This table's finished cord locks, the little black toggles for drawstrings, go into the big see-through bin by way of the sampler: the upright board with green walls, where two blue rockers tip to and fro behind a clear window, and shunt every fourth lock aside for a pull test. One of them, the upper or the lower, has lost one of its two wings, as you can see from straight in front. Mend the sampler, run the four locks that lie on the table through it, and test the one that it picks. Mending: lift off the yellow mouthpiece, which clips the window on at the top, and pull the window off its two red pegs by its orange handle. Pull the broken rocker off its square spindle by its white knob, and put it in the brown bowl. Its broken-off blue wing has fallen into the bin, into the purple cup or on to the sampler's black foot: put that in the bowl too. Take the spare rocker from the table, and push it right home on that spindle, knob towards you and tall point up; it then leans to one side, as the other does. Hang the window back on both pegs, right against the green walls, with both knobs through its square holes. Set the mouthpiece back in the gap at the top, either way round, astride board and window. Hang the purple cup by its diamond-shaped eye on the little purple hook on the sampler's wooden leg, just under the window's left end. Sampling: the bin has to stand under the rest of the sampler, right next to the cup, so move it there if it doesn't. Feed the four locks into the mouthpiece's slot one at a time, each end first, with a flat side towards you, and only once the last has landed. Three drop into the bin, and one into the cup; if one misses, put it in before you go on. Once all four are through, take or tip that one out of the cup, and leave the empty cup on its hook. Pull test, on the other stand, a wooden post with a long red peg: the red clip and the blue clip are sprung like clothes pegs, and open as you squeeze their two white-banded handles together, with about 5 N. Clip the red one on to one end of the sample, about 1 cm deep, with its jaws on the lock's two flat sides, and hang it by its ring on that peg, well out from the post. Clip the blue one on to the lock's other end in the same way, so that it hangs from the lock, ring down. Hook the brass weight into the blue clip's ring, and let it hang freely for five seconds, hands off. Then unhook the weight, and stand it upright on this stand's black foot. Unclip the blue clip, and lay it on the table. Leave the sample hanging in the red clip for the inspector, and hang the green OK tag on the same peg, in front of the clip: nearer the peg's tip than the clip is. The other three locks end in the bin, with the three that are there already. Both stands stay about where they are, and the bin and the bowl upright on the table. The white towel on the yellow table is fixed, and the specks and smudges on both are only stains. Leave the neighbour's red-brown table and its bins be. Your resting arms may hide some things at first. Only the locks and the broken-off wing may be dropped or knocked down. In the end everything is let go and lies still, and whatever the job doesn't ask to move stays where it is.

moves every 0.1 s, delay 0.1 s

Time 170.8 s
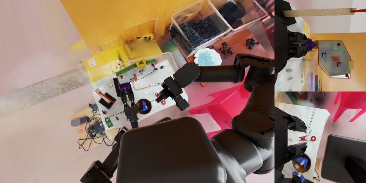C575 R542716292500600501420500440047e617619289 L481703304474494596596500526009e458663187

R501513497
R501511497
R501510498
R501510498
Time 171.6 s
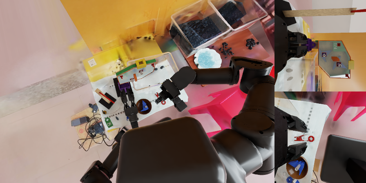C575 R542724292500600500421500439047e615622289 L481703304474494596596500526009e458663187

R501503499
R501502499
R500501499
R500501499
R500501499
R500502499
R501502499
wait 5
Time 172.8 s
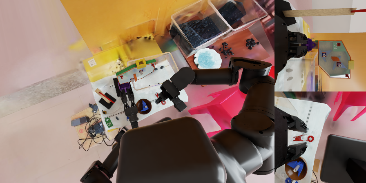C575 R542725292500600500421500439047e614623289 L481703304474494596596500526009e458663187

hold
hold
R500500500500500500460 L500501500500500501521
R500500500500500500460 L500501500500500501521
R500500500500500500461 L500500500500500500519
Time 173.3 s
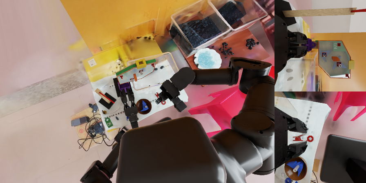C575 R543725292500600500421500439030e614623289 L481703304474494596596501526016e458663187

R499500499500500500479 L500499500500500500508
R499500499500500500480
R499500499500500500480
hold
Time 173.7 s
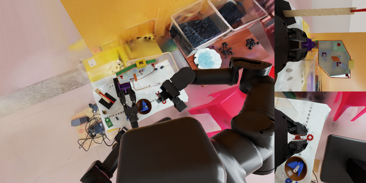C575 R543725292500600500420500439021e615622289 L481703304474494596597501526029e458663186

hold
R499485499 L503501489
R499470499 L506502478
R497471502 L507504478
R494470500498501502490 L504505482496500498500
R494465495495504502490 L501504483493499497500
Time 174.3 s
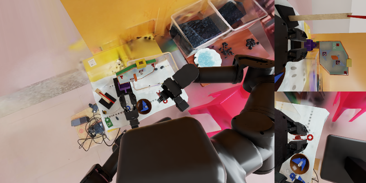C575 R543717290501600498420499440021e617619289 L482703298474495596596501527029e456663182

R492462499495505502490 L500506481491498497500
R489464495492508502490 L496508482488497496500
R486465492489511503490 L492509484484497495500
R491478496493507503490e502488504 L493505490490498496500
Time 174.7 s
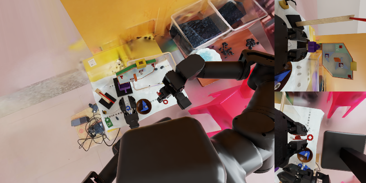C575 R541705287498599488415492447021e618615290 L481705293471507595596501529029e452661175

R492478497493507502490e503487503 L492504491490498496500
R490472489488511502490 L490509487485497495500
R492479495493507502490 L493504491490497496500
R492479496493507502490 L494504491490497496500
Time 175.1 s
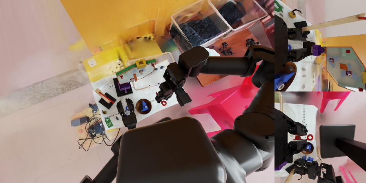C575 R537694283492596473409482463021e620610291 L477709288469528591595501533029e446658169

R489471489489511503490 L491509487485497495500
R492478496494508502490 L493503491490498496500
R492478494493507502490 L493503490490497496500
R488470489488510503490 L493508484485496494500
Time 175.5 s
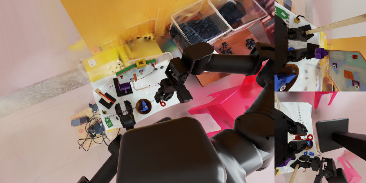C575 R534686280486592464406476475021e622608290 L474710285467542585594501535029e443656168

R491478495493507502490 L494503489490497496500
R492479494493507502490 L494501489492497496500
R489471488488510503490 L494506483489496495500
R492479494493507502490 L495503489492497497500
